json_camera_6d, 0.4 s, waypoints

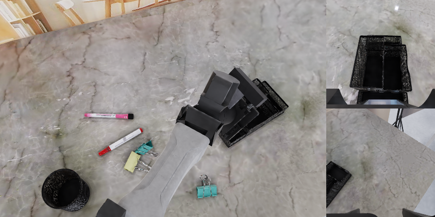R 397 89 558, 36 -28 89, 88 42 -23, 74. L 172 30 738, 62 -9 78, 56 75 -36, 47. Camera 742, 0 -44 -90
{"right": {"position": [0.397, 0.089, 0.558], "rotation": [0.306, -0.866, -0.396, 0.880, 0.416, -0.229], "gripper": 0.074}, "left": {"position": [0.172, 0.030, 0.738], "rotation": [0.551, -0.655, -0.516, 0.556, 0.750, -0.359], "gripper": 0.047}}

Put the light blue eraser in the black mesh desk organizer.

{"right": {"position": [0.387, 0.098, 0.557], "rotation": [0.337, -0.861, -0.380, 0.876, 0.435, -0.209], "gripper": 0.074}, "left": {"position": [0.177, 0.028, 0.737], "rotation": [0.550, -0.648, -0.527, 0.548, 0.756, -0.358], "gripper": 0.003}}
